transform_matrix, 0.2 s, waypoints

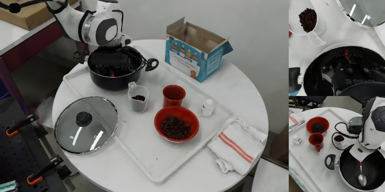R 553 128 50, -9 -6 -99, -76 65 3, 17. Camera 197 -524 711, 44 54 -72, 78 -62 2
matrix: -0.647 -0.757 -0.089 0.553 -0.756 0.652 -0.057 0.128 0.101 0.031 -0.994 0.050; gripper: 0.017

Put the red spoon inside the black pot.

matrix: -0.656 -0.752 -0.059 0.562 -0.750 0.659 -0.062 0.126 0.085 0.003 -0.996 0.032; gripper: 0.000
